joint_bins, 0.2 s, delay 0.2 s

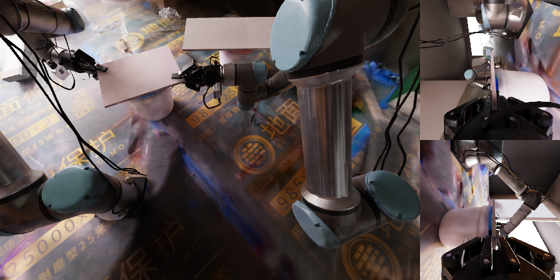R joints 111 -43 109 -237 -21 82, 404 181 197, 0 100 -5, 0 5 100, 11. L joints 109 -49 81 -32 -141 90, 440 459 197, -34 -94 0, 0 0 -100, 11. Camera -64 32 651, 43 3 -90, 2 -100 -2

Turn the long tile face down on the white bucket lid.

129 127 128 123 125 125 0 127 123 125 127 130 130 0
